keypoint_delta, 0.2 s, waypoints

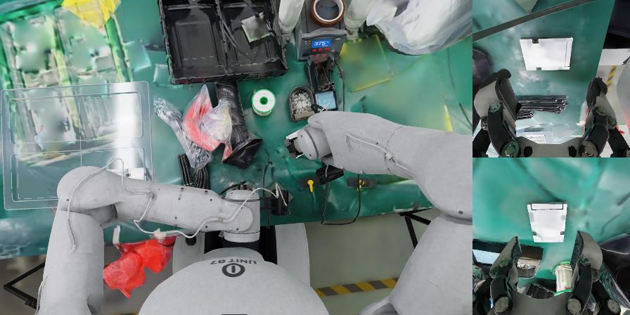R 175 925 66, 0 100 0, -90 0 -44, 71. L 0 916 -111, 1 100 -2, 0 -2 -100, 90. Camera 977, -2 100 3, 100 2 0

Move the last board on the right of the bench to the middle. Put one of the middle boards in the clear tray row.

R500504504495500500505500501 L507504504498501498498498507
